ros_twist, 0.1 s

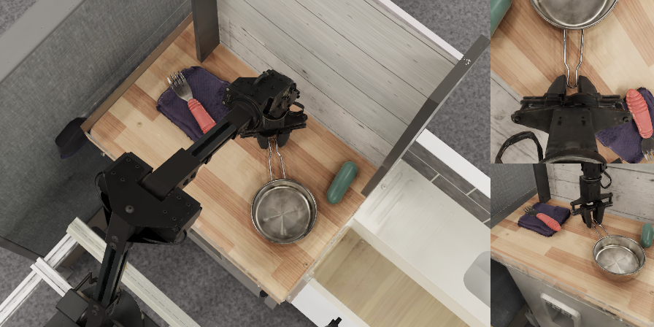R 358 12 22, -10 -9 -99, -77 63 2, 14. Camera 100 -168 1037, 19 17 -97, 66 -75 0

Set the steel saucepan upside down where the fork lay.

twist: {linear: {x: 0.001, y: 0.003, z: 0.044}, angular: {x: 0.02, y: 0.01, z: 0.00}}
gripper: {position: 0.000}
